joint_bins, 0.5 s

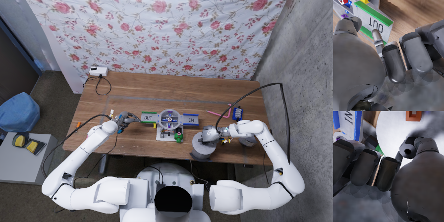R joints -46 -81 -11 -112 -54 69 -2, 365 -221 146, 26 -5 -96, -25 -97 -2, 27, tips -58 -146 228, -57 -184 231, -21 -142 134, -1 -145 130, 17 -145 120. L joints 67 66 -5 -132 -53 54 6, 476 205 170, -6 -78 -63, 64 46 -62, 23, tips -75 150 215, -74 182 215, -35 150 115, -15 151 116, 7 157 113. Camera -93 26 1264, 51 0 -86, 5 -100 2

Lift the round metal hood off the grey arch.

119 136 133 130 114 127 123 0 128 128 128 128 128 128 128 128 128 128 128 128 128 128 128 128 128 128 128 128 128 128 67 128 128 128 128 128 128 128 128 128 128 128 128 128 128 128
